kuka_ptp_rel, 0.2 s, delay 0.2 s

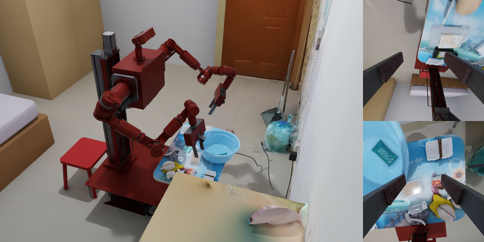R joints 148 -98 -120 -81 18 124 46, 404 -138 124, 21 -1 -98, -15 -99 -3, 67. L joints -136 -77 136 -88 -68 121 -73, 349 288 140, -41 -9 -91, 24 -97 -1, 80. Camera 784 -1473 1279, -28 78 -56, 94 34 0

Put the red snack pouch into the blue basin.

R: PTP_REL {A1 -1.18, A2 1.86, A3 -1.24, A4 -0.74, A5 1.42, A6 -0.70, A7 1.93}
R: GRIP(68.3)
L: GRIP(78.3)
